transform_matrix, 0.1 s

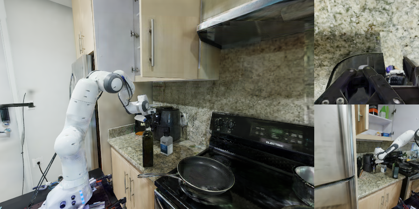R 620 205 134, 25 -1 -97, -3 100 -2, 48. Camera -43 -740 544, 61 78 -14, 79 -62 0
matrix: -0.967 -0.027 0.254 0.620 -0.030 0.999 -0.010 0.205 -0.254 -0.017 -0.967 0.134; gripper: 0.048

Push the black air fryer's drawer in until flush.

matrix: -0.964 -0.044 0.262 0.625 -0.042 0.999 0.015 0.196 -0.263 0.004 -0.965 0.135; gripper: 0.062
